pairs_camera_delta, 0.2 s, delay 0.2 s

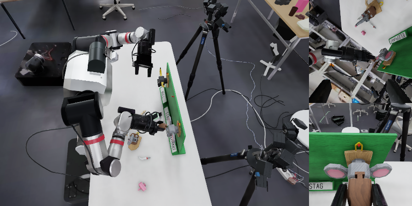R 41 139 1141, 88 20 44, 11 80 -59, 36. L -68 -177 1188, -6 100 -4, 75 7 65, 85. Camera 1285, 0 -57 -82

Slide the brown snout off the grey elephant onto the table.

R: position x=-1 y=-4 z=+0 rotation rx=+0.8 ry=-0.7 rz=+0.3 grip=-36 | L: position x=+0 y=+0 z=+0 rotation rx=+0.0 ry=+0.0 rz=+0.0 grip=+2
